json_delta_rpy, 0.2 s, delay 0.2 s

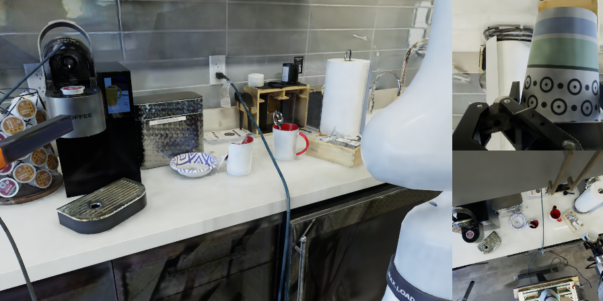R 451 -395 140, 93 0 -37, -1 100 -1, 80. Camera -249 437 451, 86 -36 -36, -38 -92 0

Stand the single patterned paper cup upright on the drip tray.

{"arm": {"position": {"x": 4.3, "y": 53.7, "z": 10.6}, "rotation": {"roll": -0.1, "pitch": 0.0, "yaw": 5.1}}}
